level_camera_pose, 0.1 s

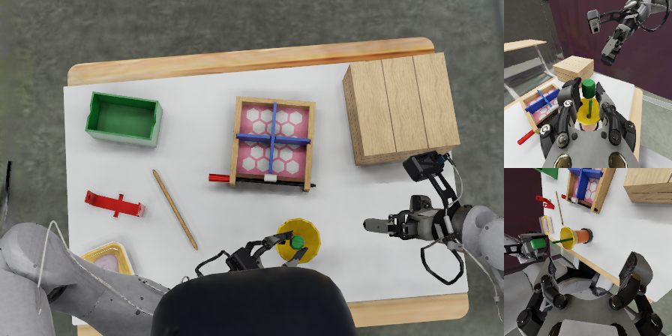R 236 1155 112, -65 73 22, 75 60 28, 120. L 75 1136 62, 79 -3 62, 62 0 -79, 24. Camera 1345, 0 99 17, 100 0 0
R559789278435573522575560528120 L519784266579497562562500421024

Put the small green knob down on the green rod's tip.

R559789278435573522575560528121 L519786265579496561561503421010
